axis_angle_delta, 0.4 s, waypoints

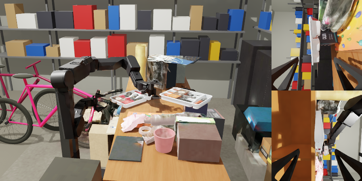R 256 155 13, 86 51 -1, 1 0 100, 99. L 715 116 159, 91 -42 0, 0 0 -100, 100. Base. Camera 975 -1593 794, -24 91 -34, 97 25 0

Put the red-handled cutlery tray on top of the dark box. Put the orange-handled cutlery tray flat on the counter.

right position: 4.1 2.1 0.5; rotation: 0.94 0.02 -0.35 0.4
left position: 4.3 -3.1 0.8; rotation: -0.19 -0.39 -0.90 1.2; gripper: 9.9
base: 0.0 0.0 0.0
